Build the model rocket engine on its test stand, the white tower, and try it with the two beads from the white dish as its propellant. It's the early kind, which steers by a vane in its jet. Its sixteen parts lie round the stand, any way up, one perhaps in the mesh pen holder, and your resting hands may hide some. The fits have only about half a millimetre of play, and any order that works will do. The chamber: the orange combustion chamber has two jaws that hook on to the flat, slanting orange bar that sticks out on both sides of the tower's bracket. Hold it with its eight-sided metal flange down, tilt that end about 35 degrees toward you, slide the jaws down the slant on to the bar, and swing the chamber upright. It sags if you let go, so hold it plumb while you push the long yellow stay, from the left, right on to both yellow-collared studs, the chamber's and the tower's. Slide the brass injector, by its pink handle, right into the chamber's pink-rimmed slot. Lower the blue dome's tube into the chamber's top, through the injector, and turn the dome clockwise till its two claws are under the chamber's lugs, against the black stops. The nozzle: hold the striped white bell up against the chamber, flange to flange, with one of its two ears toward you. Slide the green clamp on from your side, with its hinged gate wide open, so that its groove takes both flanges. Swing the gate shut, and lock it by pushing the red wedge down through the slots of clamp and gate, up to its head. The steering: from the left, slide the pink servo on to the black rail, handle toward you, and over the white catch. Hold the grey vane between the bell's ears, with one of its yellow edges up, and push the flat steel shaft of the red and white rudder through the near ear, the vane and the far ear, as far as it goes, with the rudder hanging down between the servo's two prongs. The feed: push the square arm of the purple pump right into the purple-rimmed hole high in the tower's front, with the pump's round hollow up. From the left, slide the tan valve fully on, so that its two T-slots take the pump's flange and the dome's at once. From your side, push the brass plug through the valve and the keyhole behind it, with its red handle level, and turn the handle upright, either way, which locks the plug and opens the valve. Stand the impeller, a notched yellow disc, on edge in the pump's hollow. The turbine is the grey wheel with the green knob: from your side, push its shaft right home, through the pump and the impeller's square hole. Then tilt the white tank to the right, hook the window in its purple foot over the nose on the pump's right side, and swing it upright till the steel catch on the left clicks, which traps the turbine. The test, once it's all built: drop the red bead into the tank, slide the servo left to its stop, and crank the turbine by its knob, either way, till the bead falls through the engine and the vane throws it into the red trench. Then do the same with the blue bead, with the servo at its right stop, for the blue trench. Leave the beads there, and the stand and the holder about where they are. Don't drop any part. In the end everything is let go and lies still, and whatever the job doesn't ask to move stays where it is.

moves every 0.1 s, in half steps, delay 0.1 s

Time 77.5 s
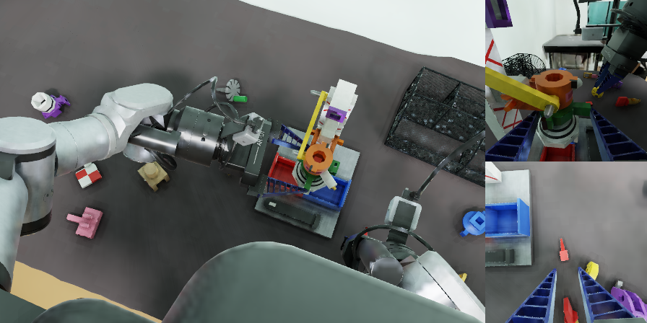C571 R553709278513591539594502465032e583648201 L527692307596510473473499404070e430637289

R494510500492498500500
R500518506
R500514502
R500506498e505496505
Re505496505
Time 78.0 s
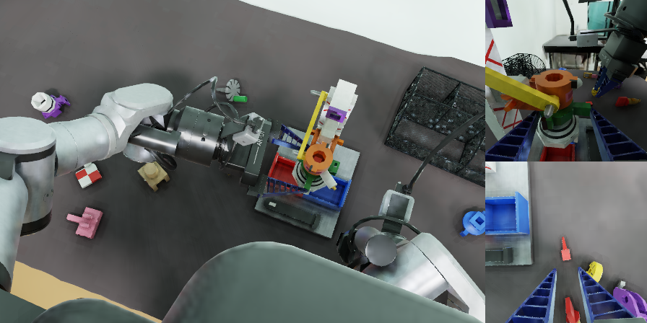C571 R552712278512593535594501466032e582648205 L527692307596510473473499404070e430637289

hold
hold
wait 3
R503516505500488500500
R505528511500480500500
R508526508498484499500
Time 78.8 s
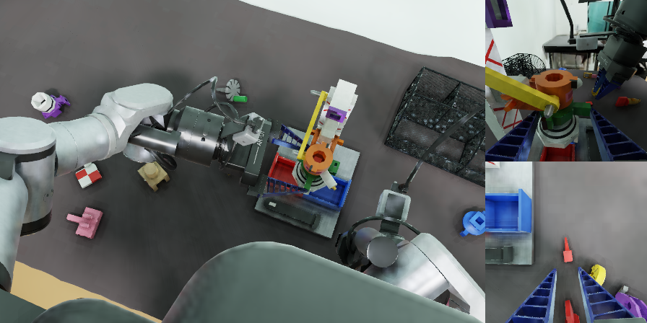C571 R552714279510593535596501471032e583647206 L527692307596510473473499404070e430637289

R504520507500492500500
R504518507
R503516503
R500514502
R497512503
